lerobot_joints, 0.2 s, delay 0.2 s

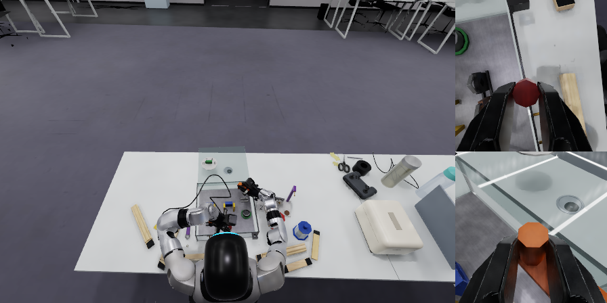R joints -48 -29 19 42 24 18 41, 445 -87 99, 63 67 -39, 73 -68 0, 18. L joints -76 39 -45 -30 -54 82 -45, 201 -20 153, -8 -49 -87, -99 16 0, 17. Camera -108 13 1027, 65 -3 -76, -3 -100 2
{"right_j1.pos": -47.7, "right_j2.pos": -29.5, "right_j3.pos": 19.5, "right_j4.pos": 41.8, "right_j5.pos": 24.4, "right_j6.pos": 17.5, "right_j7.pos": 41.4, "right_grip.pos": 21, "left_j1.pos": -76.2, "left_j2.pos": 38.6, "left_j3.pos": -45.2, "left_j4.pos": -30.3, "left_j5.pos": -53.5, "left_j6.pos": 82.4, "left_j7.pos": -44.7, "left_grip.pos": 20}

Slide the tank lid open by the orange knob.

{"right_j1.pos": -54.0, "right_j2.pos": -26.7, "right_j3.pos": 20.0, "right_j4.pos": 54.3, "right_j5.pos": 22.6, "right_j6.pos": 12.6, "right_j7.pos": 44.0, "right_grip.pos": 0, "left_j1.pos": -76.2, "left_j2.pos": 38.6, "left_j3.pos": -45.2, "left_j4.pos": -30.3, "left_j5.pos": -53.5, "left_j6.pos": 82.4, "left_j7.pos": -44.7, "left_grip.pos": 0}
